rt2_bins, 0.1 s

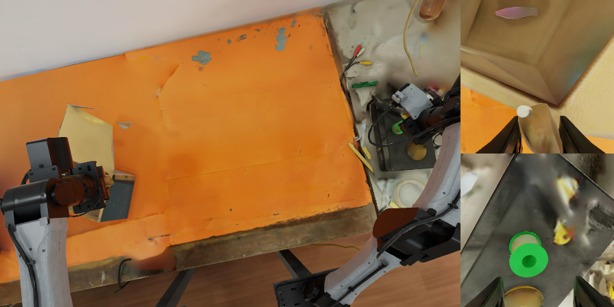R 378 -577 110, 15 -15 -98, 44 -88 20, 50. L 408 219 177, 15 -2 -99, 99 -2 15, 28. Camera 307 -84 890, 13 -1 -99, -23 -97 -2

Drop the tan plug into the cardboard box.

0 128 128 128 128 128 128 124 127 135 126 129 128 127 190
